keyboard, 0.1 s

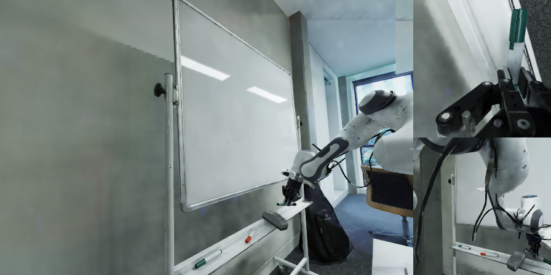R 476 324 1077, -25 92 30, 28 37 -89, 16. Camera 439, 0 -8 100, 100 3 0

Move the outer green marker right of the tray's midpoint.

> f9 w6 i3 q2 j1 x16
